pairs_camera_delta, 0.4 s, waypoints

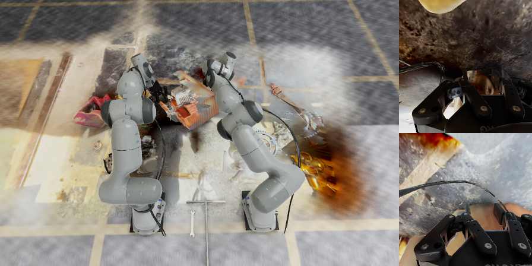R 53 -283 1479, -37 48 79, 70 71 -10, 45. L -238 -202 1414, 37 69 62, 67 -66 34, 46. Camera 1232, -1 -46 -89

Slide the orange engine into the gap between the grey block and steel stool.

R: position x=-4 y=+4 z=-1 rotation rx=+0.1 ry=+0.7 rz=-0.5 grip=-40 | L: position x=+4 y=-5 z=+0 rotation rx=-0.6 ry=+0.6 rz=-0.3 grip=-40
